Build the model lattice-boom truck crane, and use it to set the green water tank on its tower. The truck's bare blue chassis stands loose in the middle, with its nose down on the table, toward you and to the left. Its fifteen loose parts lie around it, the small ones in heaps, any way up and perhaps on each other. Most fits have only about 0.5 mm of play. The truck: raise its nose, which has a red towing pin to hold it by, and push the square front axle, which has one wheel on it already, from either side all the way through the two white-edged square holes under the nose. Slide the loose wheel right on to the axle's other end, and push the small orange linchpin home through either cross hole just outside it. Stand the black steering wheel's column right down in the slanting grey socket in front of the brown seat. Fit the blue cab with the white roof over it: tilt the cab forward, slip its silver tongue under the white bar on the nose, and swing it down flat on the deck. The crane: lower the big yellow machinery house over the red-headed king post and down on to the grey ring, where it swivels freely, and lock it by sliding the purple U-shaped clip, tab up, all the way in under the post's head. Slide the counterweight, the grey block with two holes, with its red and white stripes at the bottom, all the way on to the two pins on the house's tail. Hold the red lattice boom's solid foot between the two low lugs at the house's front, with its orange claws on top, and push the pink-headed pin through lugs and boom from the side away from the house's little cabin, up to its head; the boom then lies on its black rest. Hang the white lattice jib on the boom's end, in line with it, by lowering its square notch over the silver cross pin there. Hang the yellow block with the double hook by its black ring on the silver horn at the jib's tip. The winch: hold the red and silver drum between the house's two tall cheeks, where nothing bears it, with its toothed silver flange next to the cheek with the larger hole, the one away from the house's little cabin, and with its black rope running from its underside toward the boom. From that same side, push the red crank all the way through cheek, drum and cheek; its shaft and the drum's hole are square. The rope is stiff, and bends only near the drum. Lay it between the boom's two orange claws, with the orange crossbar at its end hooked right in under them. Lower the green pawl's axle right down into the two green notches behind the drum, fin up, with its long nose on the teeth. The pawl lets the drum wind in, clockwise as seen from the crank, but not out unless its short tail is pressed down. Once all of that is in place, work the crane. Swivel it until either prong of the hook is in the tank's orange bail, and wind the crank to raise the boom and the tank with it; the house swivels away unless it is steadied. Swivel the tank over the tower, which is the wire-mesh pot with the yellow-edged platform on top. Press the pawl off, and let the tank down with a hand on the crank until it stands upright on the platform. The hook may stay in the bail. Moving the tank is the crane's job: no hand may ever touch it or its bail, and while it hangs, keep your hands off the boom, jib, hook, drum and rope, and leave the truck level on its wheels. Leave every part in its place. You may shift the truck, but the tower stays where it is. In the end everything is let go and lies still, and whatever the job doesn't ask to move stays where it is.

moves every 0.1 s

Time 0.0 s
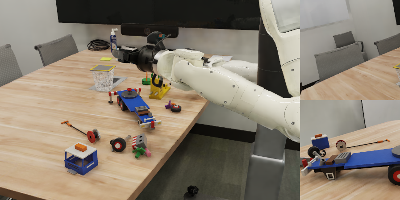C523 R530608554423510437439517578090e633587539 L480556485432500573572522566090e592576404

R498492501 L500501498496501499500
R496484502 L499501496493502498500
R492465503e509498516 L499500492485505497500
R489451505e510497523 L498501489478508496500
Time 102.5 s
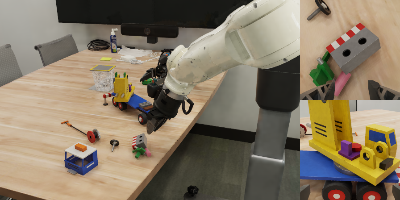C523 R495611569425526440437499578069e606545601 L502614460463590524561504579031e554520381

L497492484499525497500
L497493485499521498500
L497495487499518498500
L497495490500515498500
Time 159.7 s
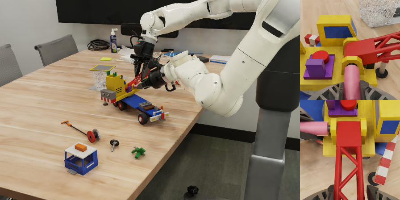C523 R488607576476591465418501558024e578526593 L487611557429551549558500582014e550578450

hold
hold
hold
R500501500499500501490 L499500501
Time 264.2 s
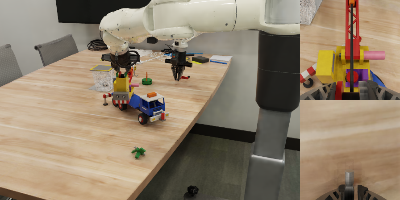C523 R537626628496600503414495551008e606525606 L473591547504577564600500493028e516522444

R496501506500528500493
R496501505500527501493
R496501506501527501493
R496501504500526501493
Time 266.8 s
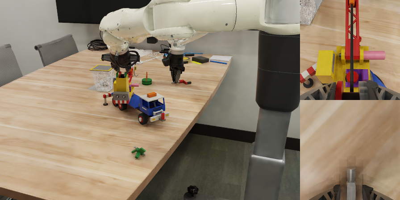C523 R535629630497600505456494590016e604530605 L473591547504577564600500493028e516522444

R512478502495499510500
R522486503492499517500
R533493506490500520500
R534496502489499522500
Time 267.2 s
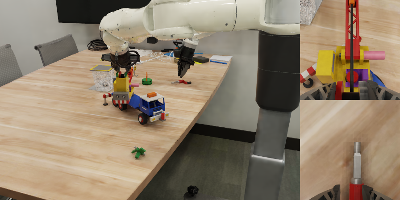C523 R543622631470595492455494589016e624525608 L473591547504577564600500493028e516522444

R536498504489499522500
R535499504490500520500
R531500505492500516512
R529501505492500514512
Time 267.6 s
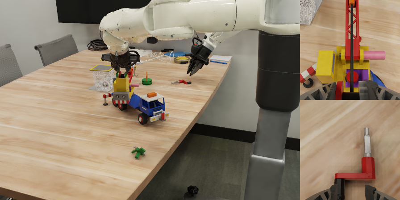C523 R553620632446582479455493589021e639522607 L473591547504577564600500493028e516522444

R523502504494500511507
R521504504496500507500
R513502501497500505500
R510503502498501502500
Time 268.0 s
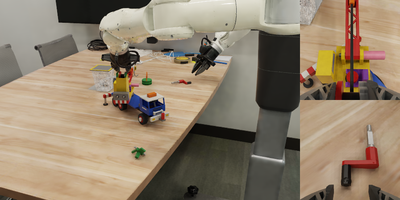C523 R560620633435571473456493590027e641522606 L473591547504577564600500493028e516522444

R505502501
R503502501
hold
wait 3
R493509495
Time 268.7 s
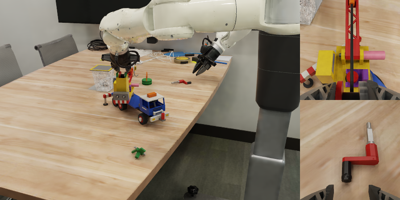C523 R560621634435571473457494590027e641522606 L473591547504577564600500493028e516522444

R486516492
R485517491
R489513495500501500500
R492510497
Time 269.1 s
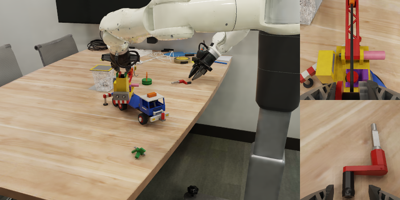C523 R555626631434571473457494590027e637525607 L473591547504577564600500493028e516522444

R493509497
R495507499
R496505499
R497504499
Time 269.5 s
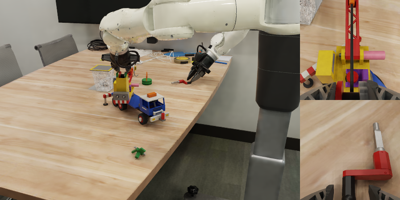C523 R553629630434571473457494590027e635527607 L473591547504577564600500493028e516522444

R496504499
R496504499
R497504499
R497505499
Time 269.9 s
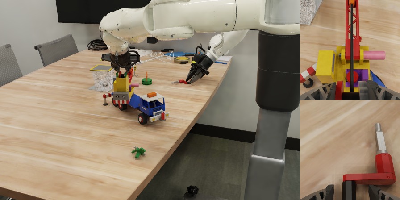C523 R552630629434571473457494590027e633528607 L473591547504577564600500493028e516522444

R498503500
R499501500500500499473
R500500501500501499473
R500500500501500500486
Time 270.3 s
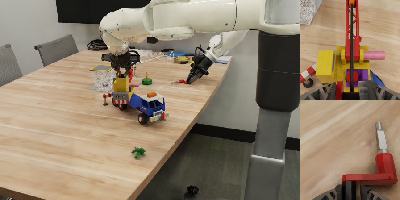C523 R551631629435571474457494590012e632529607 L473591547504577564600500493028e516522444

R500500500501500500488
R501500501500500500488
R500500501500500500488
hold
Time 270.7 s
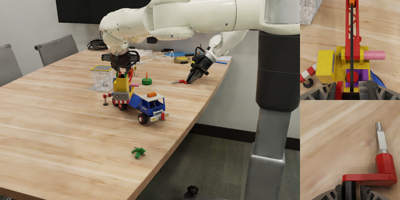C523 R551631629435571474457494590012e633529607 L473591547504577564600500493028e516522444

hold
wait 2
R499493501
R498485503
R497481508
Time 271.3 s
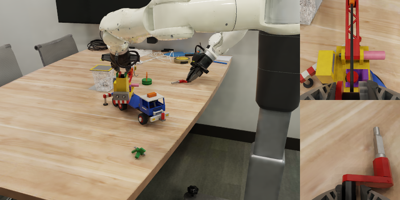C523 R551628630435571473457494590012e634527607 L473591547504577564600500493028e516522444

R495482510
R494485513
R493486517
R493486514
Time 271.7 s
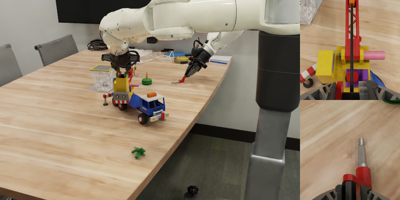C523 R549623634435571473457494590012e633526608 L473591547504577564600500493028e516522444

R493485511
R496482507
R498480505
R495479494499502501490
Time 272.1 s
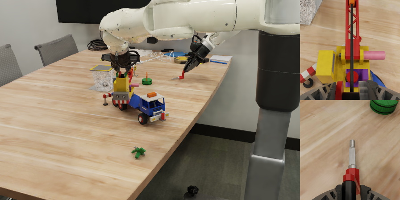C523 R547616636435571474458495590012e635524608 L473591547504577564600500493028e516522444

R490479485497503500490
R481479464493505500490
R473478450491508500490
R471479440490508500490
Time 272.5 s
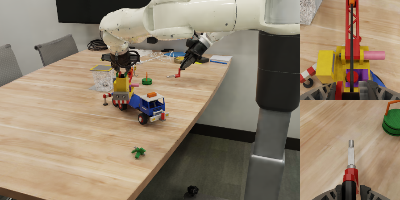C523 R540609620434570473467505594012e640521607 L473591547504577564600500493028e516522444

R471478440490508500490
R473479441490507499490
R472478442490507499490
R472478442490508500490
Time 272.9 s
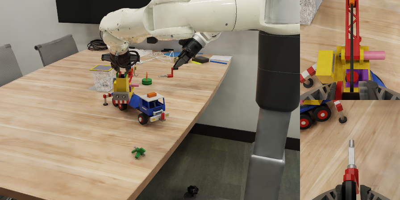C523 R530603600433568472479518596012e641520607 L473591547504577564600500493028e516522444

R471479440489508500490
R472480440489507499490
R472479440490507499490
R472479440490508499490e478518502
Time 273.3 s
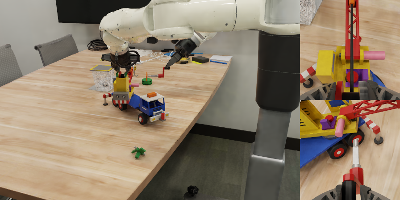C523 R517594573430565472494534594012e633523608 L473591547504577564600500493028e516522444

R472479440490508500490e474523501
R474481441489507500490
R475482442489507499490
R478485458492505499490
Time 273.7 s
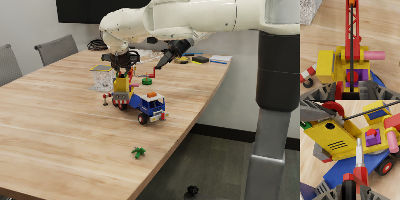C523 R507588550428563471505547588012e621531607 L473591547504577564600500493028e516522444

R482488472495503500490
R485494491
R489497497
R493499503
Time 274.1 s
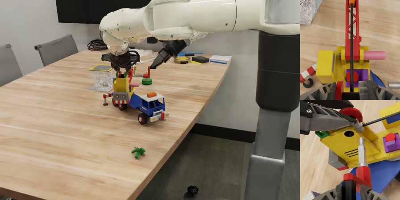C523 R503586545427562471507550587012e614534606 L473591547504577564600500493028e516522444

R495498502
R497498501
R498498500e500505499
Re501505499
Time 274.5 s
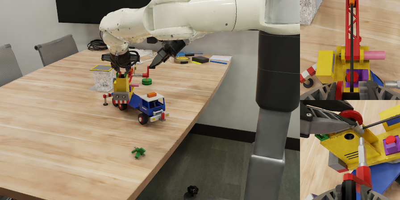C523 R502585545427562471507550587012e614535606 L473591547504577564600500493028e516522444

hold
hold
hold
hold
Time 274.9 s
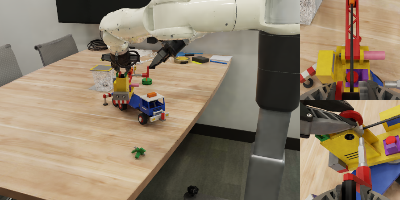C523 R502585545427562471507550587012e614535606 L473591547504577564600500493028e516522444

hold
hold
R499500495500499500490
R499501490
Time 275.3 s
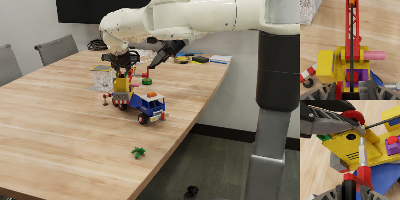C523 R501585544427562470507550586012e614536606 L473591547504577564600500493028e516522444

R499501489
R500501491500498500490
R501501492 L500500500499501500490
R501501496
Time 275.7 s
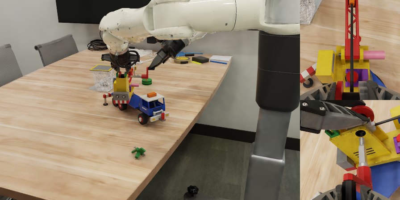C523 R501585541428562469505550586012e612537605 L472591547504577563600500493028e516522445

R498501499
R496501500
R497500500
R497500500
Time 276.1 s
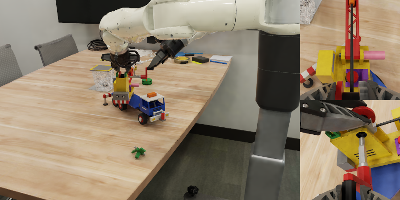C523 R500586541428562469505550586012e611537605 L472591547505577563600500493028e516522445

R496500501
R497500500
hold
hold
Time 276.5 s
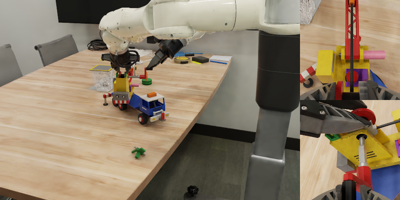C523 R499586541428562469505550587012e610537605 L472591547505577563600500492028e516522445

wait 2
R498500500
R495500500
R496500501
R497500501
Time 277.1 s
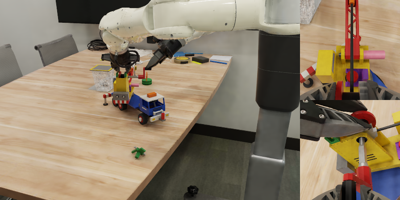C523 R498586541428562469505550587012e609537604 L472591547505577563600500492028e516522445

R496500500
R496500499
R496500500
R495500500
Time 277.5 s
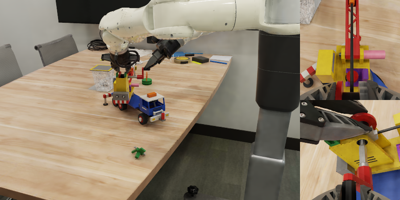C523 R496586541428562469505550587012e608538604 L472591547505577563600500492028e516522445

R496499500
hold
hold
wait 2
R498500503
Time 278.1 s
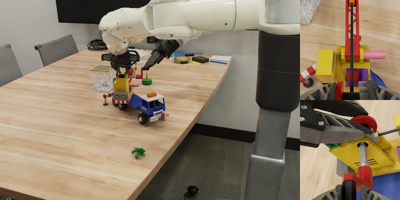C523 R495586541428562469505550587012e607538604 L472591547505577563600500492028e516522445

R496500505
R497500504
R497500502
R495500501
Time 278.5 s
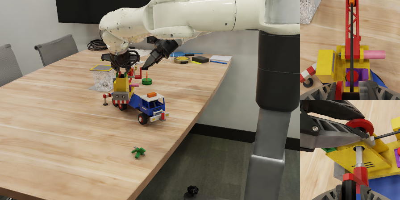C523 R494586543428562469505550587012e607538604 L472591547505577563600500492028e516522445

R495500501
R496500500
R495500500
R495500501
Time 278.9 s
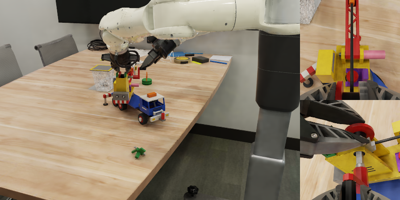C523 R492586543428562469505550587012e605538603 L472591547505577563600500492028e516522445

R498500501
hold
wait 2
R497499500
R495499500
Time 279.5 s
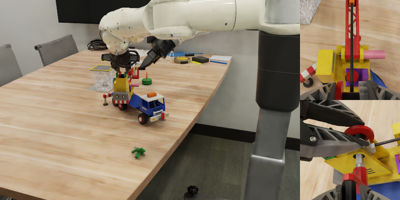C523 R491586543428562469505550587012e604538603 L472591547505577563600500492028e516522445

R494499500 L500499500
R496499500
R497500501 L500500500498500500490
R497500502 L500500500495500500490
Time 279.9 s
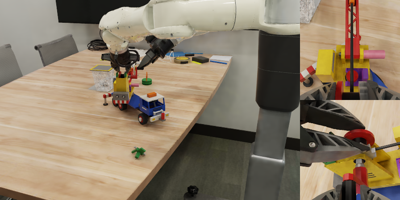C523 R490586543428562469505550587012e603538603 L472591547505579562600500493028e516522446

R497500502 L500501501494500501490
R496500502 L500501501494500501490
R497500501 L500501500496500501490
hold
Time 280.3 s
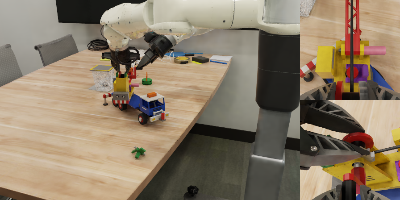C523 R489586544428562469505550587012e603538603 L472591547504582557600500493028e516520449

hold
hold
R498500501 L499501500497500500490
R497500502 L499501501496500500490
R496500502 L500500501495500501490
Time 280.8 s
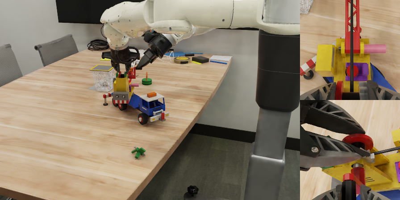C523 R488586544428562469505550587012e602539602 L472591547504584553600500493028e516519451

R495500502 L500501500495500501490
R496500502
hold
hold
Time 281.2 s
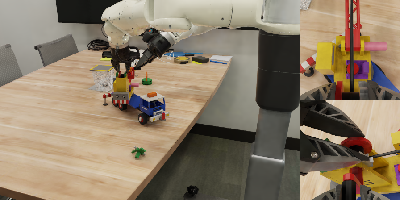C523 R487586544428562469505550587012e602539602 L472591547503586551600501493028e516518453

hold
R500500500500501500514 L500500500499500500514
R500500500500501500512 L500500500499500500508
R500500500500500500509
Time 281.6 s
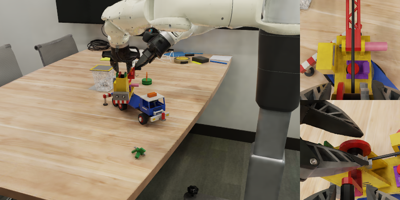C523 R487586545427562469506550587023e602539602 L472591547503586550600501493036e517518453

hold
hold
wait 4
R511492504 L499489494
R521483508 L499479488
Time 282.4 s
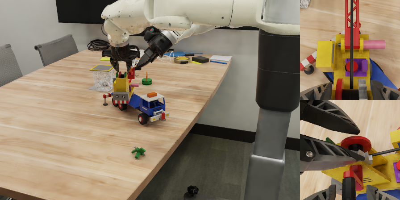C523 R490584545428562469506550586023e603538603 L472589545503587550600501493036e516517452

R522487497505493503500 L498473485502500500500
R520496481509487505500 L500473485
R519508463512482506500 L500484491
R517514456515478508500 L500494499
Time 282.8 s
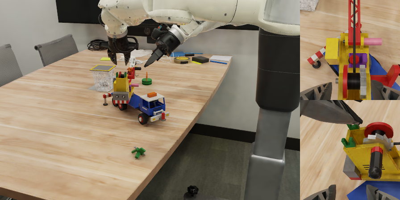C523 R497583536429561464484536592023e606536604 L471580540503586551600501493036e516512445

R515517449515476509500 L502500501
R513517450515477510500
R510518449515477511511e481516488
R508519449514477511511e479517486
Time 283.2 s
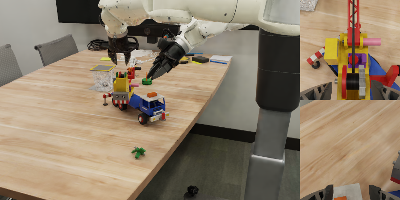C523 R501590516433559454449509586031e599541600 L472580541503586551600501493036e516512446

R507520449514477511506
R506520451514477512500
R505520450514478513500
R504520451514478513500
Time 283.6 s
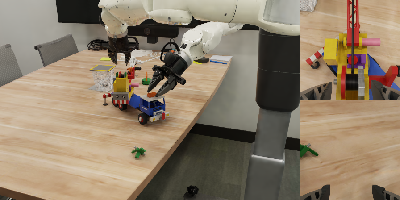C523 R503598495439557445425481563034e587544593 L472580541503586551600500493036e516512446

R504522451514477513500
R501523455514478514500e471507473
R499527458513479514500e474509471
R496529460512480514500
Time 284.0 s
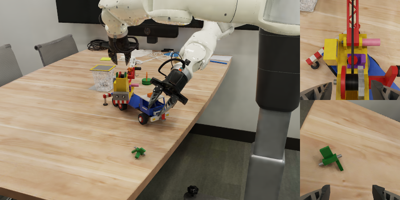C523 R504605478445555438417457535034e576546583 L472580541503586551600500493036e516512446

R495529467511482513500
R494525472509484512500
R495521480507488509500
R496517484506491507500
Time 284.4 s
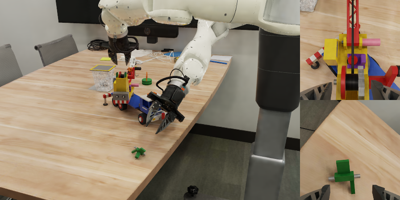C523 R501616465450554432422438508034e568547571 L472580541503586551600500493036e516512446

R497512490504494505500
R499508494503496503500e499505493
R499504498
hold
